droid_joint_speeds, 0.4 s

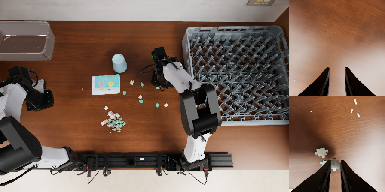R joints 18 115 78 -48 3 28, 369 -141 28, 10 -3 -99, -19 -98 1, 16. L joints 27 94 61 -57 -1 7, 245 378 71, 0 1 -100, 35 -94 -1, 23. Camera 32 -45 885, 30 -1 -95, 0 -100 1

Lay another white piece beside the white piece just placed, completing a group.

[0.00, 0.04, -0.04, 0.07, 0.00, -0.01, 0.87, 0.00, 0.00, 0.00, 0.00, 0.00, 0.00, 0.75]
